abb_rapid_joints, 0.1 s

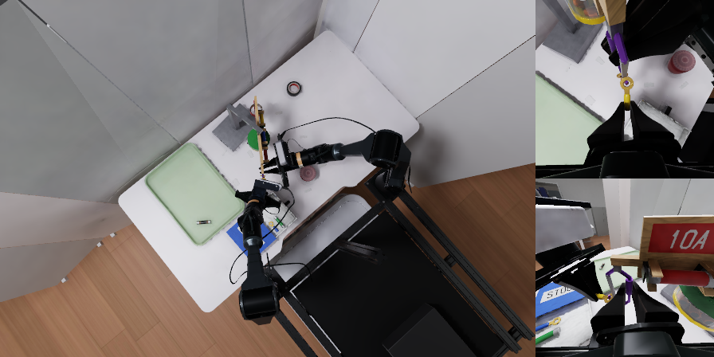R joints 33 110 -46 -36 -49 15, 332 36 160, 44 86 -26, 89 -46 0, 10. L joints -30 91 -45 -31 22 49, 283 86 122, 31 -42 -85, -81 -58 -1, 9. Camera 179 144 1284, 10 -9 -99, -65 -76 0
T_ROB_R: MoveAbsJ [32.7,110.0,-45.5,-35.8,-48.9,15.1], vmax, fine, tool0;
T_ROB_R: g_MoveTo 9.9;
T_ROB_L: MoveAbsJ [-30.0,91.0,-45.3,-30.6,21.8,49.5], vmax, fine, tool0;
T_ROB_L: g_MoveTo 9.1;

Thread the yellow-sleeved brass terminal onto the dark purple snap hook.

T_ROB_R: g_MoveTo 0.0;
T_ROB_L: MoveAbsJ [-30.2,91.5,-45.4,-30.4,21.0,48.9], vmax, fine, tool0;
T_ROB_L: g_MoveTo 0.0;
